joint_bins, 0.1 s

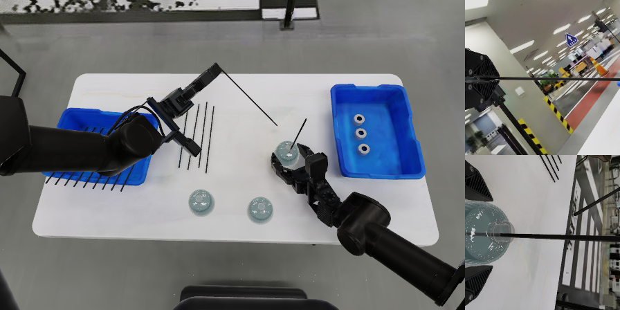R joints -23 -46 61 -95 -51 -1 -21, 524 -131 22, 84 35 -41, 38 -92 0, 80. L joints 70 147 29 -102 -9 40 40, 633 75 273, 75 -66 -1, 41 48 -78, 3. Camera 151 -1 856, 39 4 -92, 3 -100 -3

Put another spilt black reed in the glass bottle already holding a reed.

128 128 128 128 128 128 128 148 120 137 119 129 112 134 131 0
